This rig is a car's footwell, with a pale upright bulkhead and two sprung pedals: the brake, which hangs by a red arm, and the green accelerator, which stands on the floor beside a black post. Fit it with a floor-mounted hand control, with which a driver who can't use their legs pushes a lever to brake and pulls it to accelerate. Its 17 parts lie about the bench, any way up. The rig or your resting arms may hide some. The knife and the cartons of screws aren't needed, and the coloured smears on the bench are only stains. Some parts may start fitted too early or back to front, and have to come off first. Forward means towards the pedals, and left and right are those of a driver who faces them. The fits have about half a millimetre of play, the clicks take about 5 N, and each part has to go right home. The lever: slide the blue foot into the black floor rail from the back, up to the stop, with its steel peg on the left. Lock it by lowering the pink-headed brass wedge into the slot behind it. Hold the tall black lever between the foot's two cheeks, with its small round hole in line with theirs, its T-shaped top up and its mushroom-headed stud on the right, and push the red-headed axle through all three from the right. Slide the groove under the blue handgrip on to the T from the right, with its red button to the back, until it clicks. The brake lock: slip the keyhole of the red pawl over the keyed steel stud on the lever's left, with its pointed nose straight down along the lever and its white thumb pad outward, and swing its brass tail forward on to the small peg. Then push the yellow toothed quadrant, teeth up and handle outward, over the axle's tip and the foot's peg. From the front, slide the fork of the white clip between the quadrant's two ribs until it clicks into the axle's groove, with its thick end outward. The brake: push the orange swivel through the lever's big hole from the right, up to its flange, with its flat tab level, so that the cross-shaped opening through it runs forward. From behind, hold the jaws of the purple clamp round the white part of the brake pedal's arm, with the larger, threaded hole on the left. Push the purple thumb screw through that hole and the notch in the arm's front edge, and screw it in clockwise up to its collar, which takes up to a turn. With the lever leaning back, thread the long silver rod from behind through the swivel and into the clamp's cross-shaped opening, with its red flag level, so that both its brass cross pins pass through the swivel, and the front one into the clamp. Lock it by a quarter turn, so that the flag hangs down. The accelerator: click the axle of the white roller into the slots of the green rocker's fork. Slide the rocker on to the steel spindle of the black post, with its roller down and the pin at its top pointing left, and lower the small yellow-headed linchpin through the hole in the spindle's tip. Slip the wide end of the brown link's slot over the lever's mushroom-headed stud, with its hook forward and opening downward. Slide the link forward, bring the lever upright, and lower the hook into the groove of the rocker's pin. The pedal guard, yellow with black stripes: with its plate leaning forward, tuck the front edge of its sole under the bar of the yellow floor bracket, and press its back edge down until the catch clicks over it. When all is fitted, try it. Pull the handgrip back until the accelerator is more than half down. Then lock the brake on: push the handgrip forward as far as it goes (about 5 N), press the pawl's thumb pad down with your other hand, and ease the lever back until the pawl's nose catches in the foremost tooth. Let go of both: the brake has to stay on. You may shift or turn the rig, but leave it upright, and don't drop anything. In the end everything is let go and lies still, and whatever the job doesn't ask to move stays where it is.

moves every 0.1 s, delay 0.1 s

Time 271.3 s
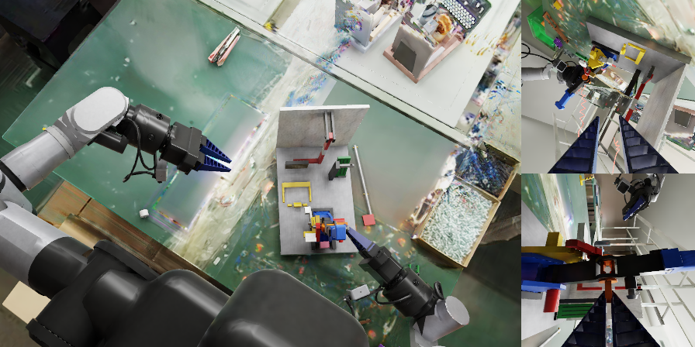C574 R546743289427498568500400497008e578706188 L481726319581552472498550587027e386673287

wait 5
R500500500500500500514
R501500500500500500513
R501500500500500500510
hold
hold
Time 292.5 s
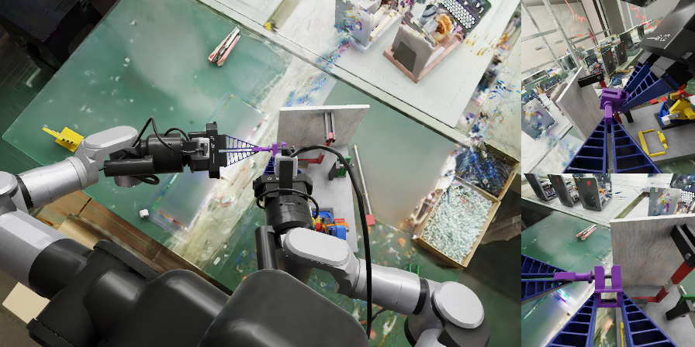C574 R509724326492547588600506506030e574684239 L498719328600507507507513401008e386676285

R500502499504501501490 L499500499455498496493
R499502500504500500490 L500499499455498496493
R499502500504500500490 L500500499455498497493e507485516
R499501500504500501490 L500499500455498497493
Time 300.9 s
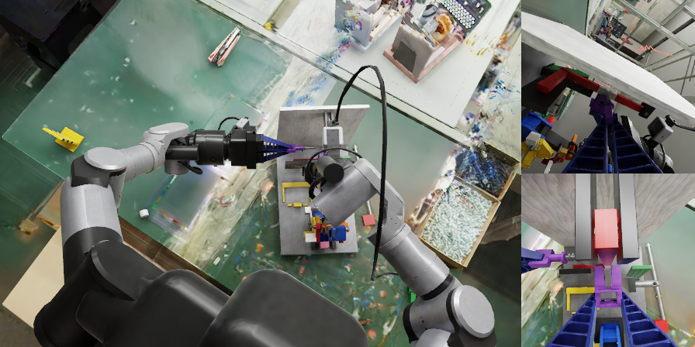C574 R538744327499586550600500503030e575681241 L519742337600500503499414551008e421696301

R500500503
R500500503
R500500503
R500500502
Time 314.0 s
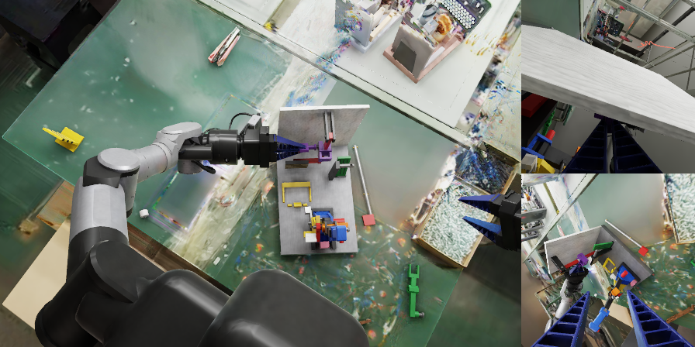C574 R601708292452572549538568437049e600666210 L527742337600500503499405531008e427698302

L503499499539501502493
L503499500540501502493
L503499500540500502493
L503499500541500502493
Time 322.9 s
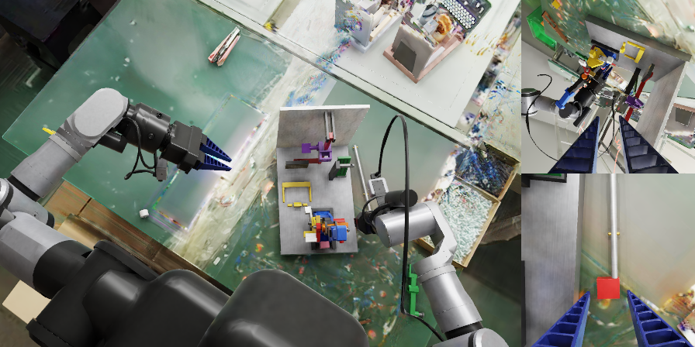C574 R572779299495596526599501515049e584689223 L482726320581551472499549587027e388682284

R499507502
R500506502
R500503501500500500460
R500501500500500500460
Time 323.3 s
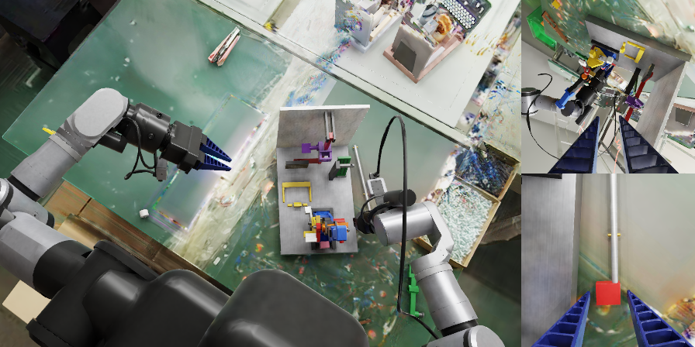C574 R572781299495597526599501515036e583690224 L482726320581551472499549587027e388682284

R499500501500500500464
R499500501500500500471
R499500500500500500471
R499500500500500500471
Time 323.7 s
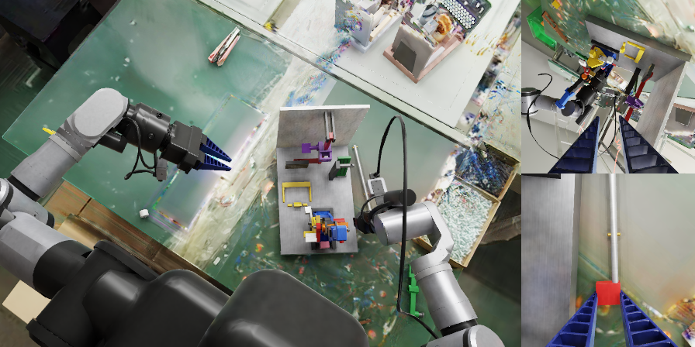C574 R572781299495597526599501515030e584689223 L482726320581551472499549587027e388683284

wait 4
R500489500 L508492496498500497500
R500477500 L515485492496500495500
R505462497508498496490 L527473485494500491500
R508455493514495493490 L534466480493500488500
R506457487519491491490 L537463478492501487500
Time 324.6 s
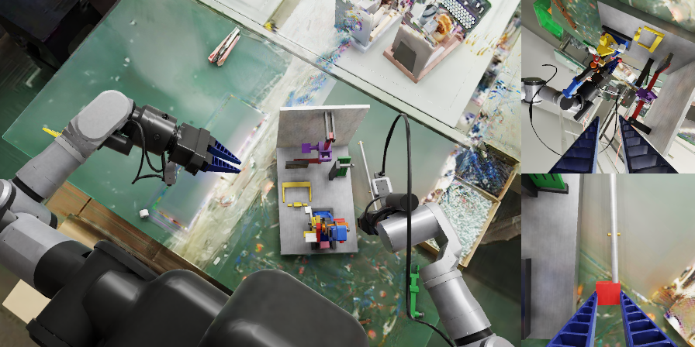C574 R575768297501594534598493517030e590686215 L491716314586539469505556583027e390685284

R505460487523490488490 L537463479492501487500
R502464485523489488490 L533470482494501489500
R498465487522488489490 L528478484495500492500
R498466489522488488490 L523487488496500495500
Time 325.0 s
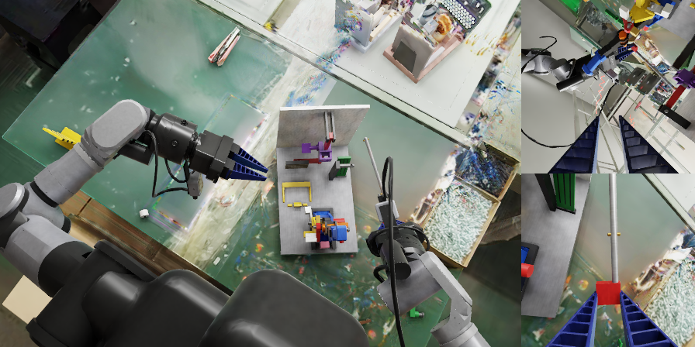C574 R578752292510576564591467524030e597681193 L504704307591523465514562577027e393690284

R497468489522487488490e498497448 L520494490498501497500
R497470489520486488490 L516498493
R498471490519486488490 L512499494
R497471492519485488490 L507499497
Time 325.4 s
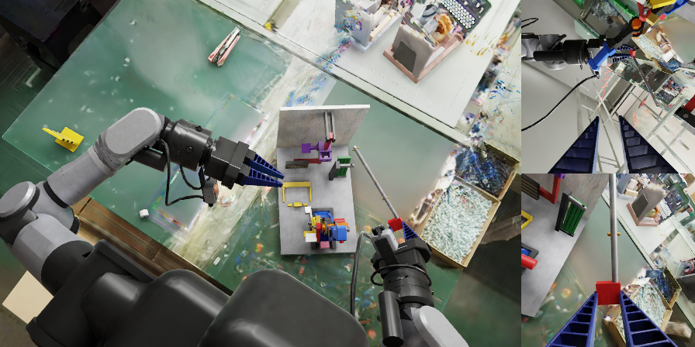C574 R577738290507549587576441527030e595680173 L511703304591521464516563576027e395692285

R497473492519485487490 L503499499
R497475494518485486490
R497477494517485486490
R498476496516484486490
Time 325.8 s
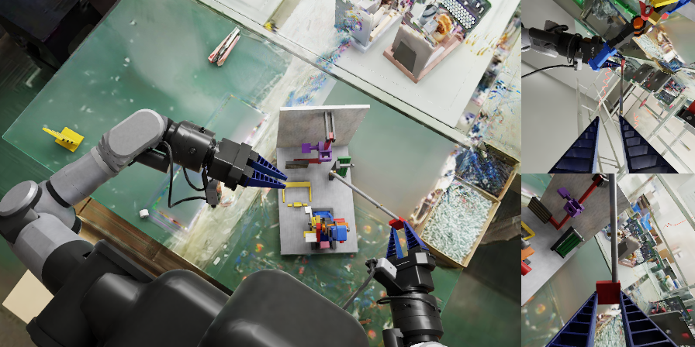C574 R573725288491523597555420524030e584685159 L511703303591520464516563576027e396693285

R500477497515485485490
R499475499515485484490
R497475500515484485490e480526513
R493476503514483484490
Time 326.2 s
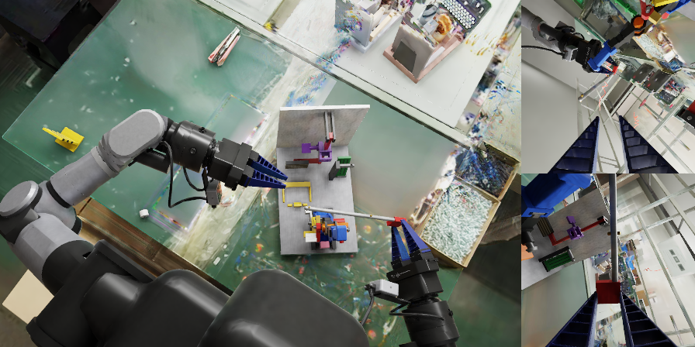C574 R569716287468507595528405516030e569700156 L511703303591520464516563576027e396693285

R491477505513483483490
R487477506512482483490
R486478507512482482490
R484479509511482481490
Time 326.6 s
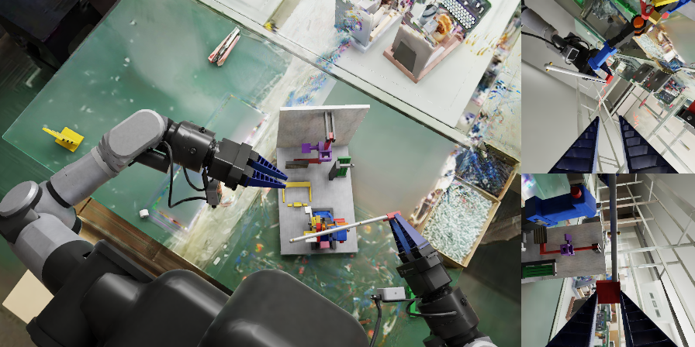C574 R563707289445502583499400502030e573703166 L511703303591520464516563576027e396693285

R482480510509482480490
R479482511508482479490
R478482512508483479490
R476483513507483478490
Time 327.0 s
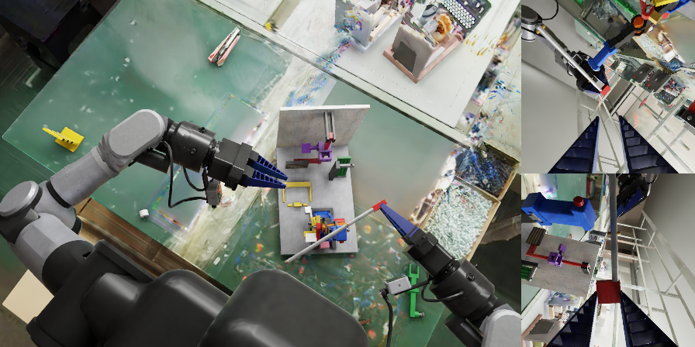C574 R555699293427513567471405487030e584698180 L511703303591520464516563576027e396693285

R474484514507483477490
R473484515506484476490
R472485516505485476490
R469485517505486475490
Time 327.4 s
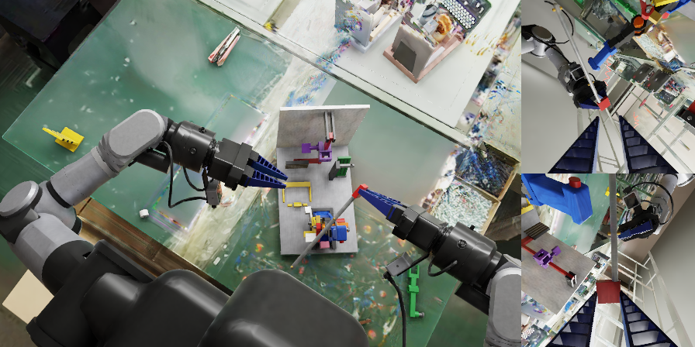C574 R544694300422535551445422471030e592689198 L511703303591520464516563576027e396693285

R468486518504486474490
R466487519503487474490
R465489522503489474490
R468491520503491478490e493457546
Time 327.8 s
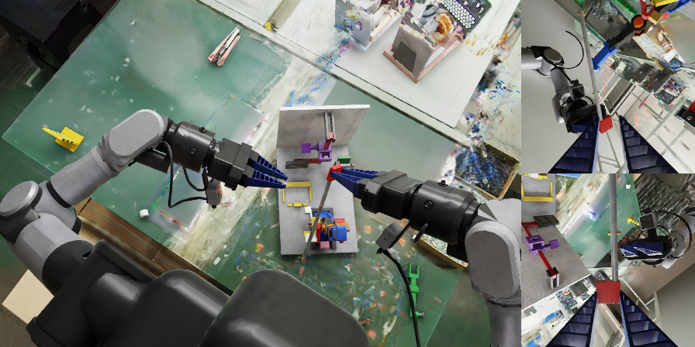C574 R530690308433562540426448457030e594675217 L511703303591520464516563576027e396693285

R472493517502493482490e490459539
R481497514501496486490
R483497511500496489490
R488499509500498491490
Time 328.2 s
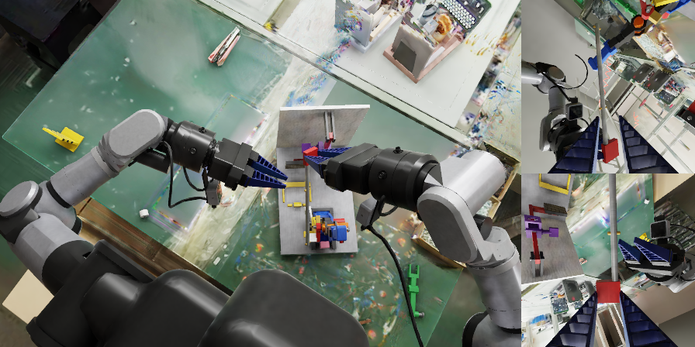C574 R521688315445575536421465451030e591662231 L511703303591520464516563576027e396693285

R490498508501498494490
R495499504500499497490e498486505
R499499502e501489500
R502500501
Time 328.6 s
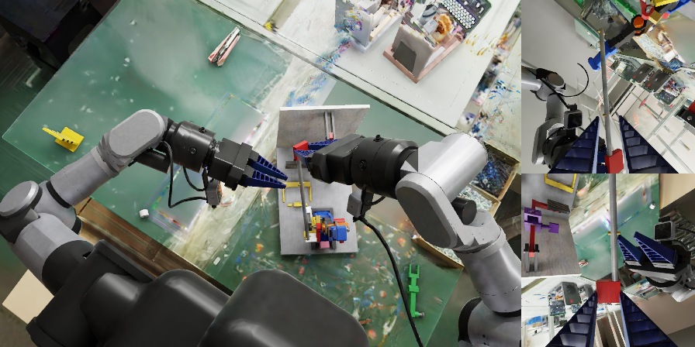C574 R518688317448578535419469449030e588658236 L511703303591520464516563576027e396693285

hold
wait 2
L508502495499499499500
L515503492498499498500
L512502492
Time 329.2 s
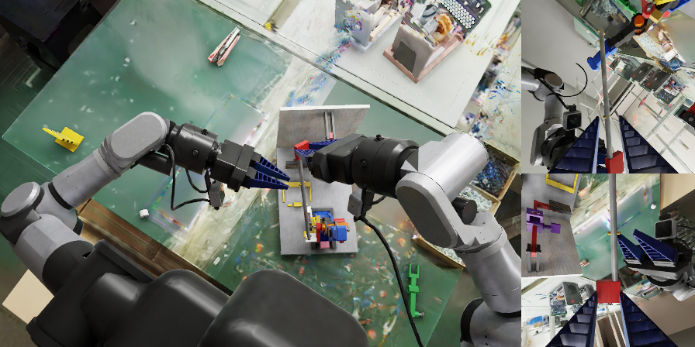C574 R518688317448578535419469450030e588657235 L515704302592518465516564575027e397694285

L510502495499500499500
L510502495
L510502495
L506501497
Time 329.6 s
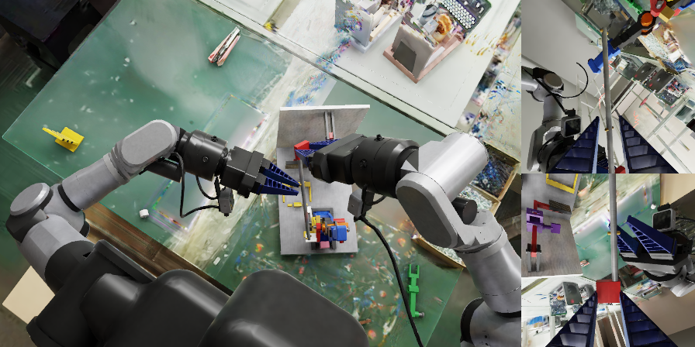C574 R518688317448578535419469450030e588657235 L519704300592517465516564575027e399696285

L504501498
L505501498
L505500498
L504500498
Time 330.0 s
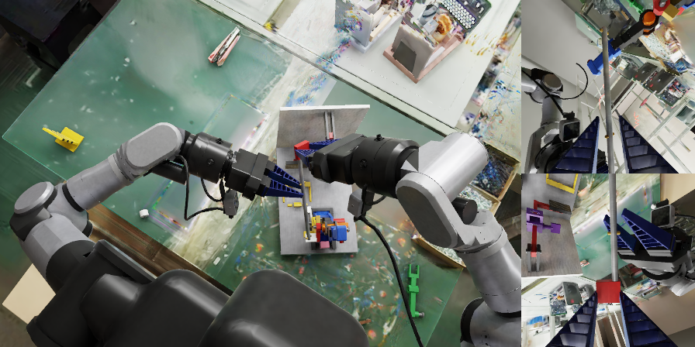C574 R518688317448578535419469450030e588657235 L521705299592517465516564575027e400697285

L504501498
L505501498
L504501499
L502500499499500500473
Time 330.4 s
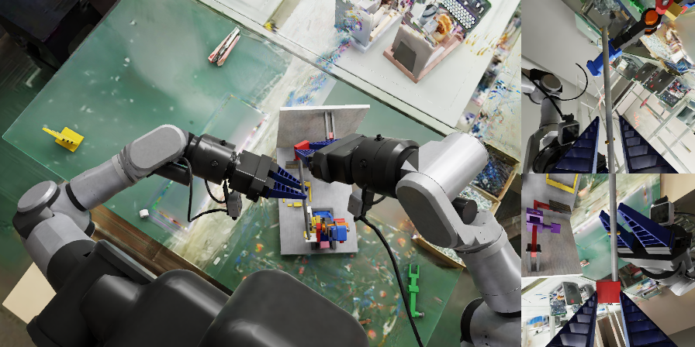C574 R518688317448578535419469450030e588657235 L522705298592517465517564575027e401697286

L501500500499500500473
L500500500500500500486
L500500500500500500493
L500500500500500500493
